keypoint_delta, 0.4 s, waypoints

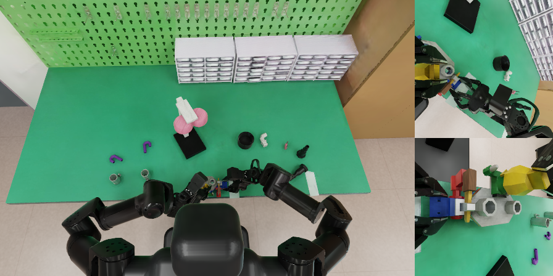R 83 1223 352, -68 74 -1, -2 0 100, 32. L -10 1088 313, 49 68 55, 72 3 -69, 25. Camera 1248, 0 89 45, 100 0 0

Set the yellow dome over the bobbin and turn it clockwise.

R500500500500500514500500486 L496503497491497509512499490
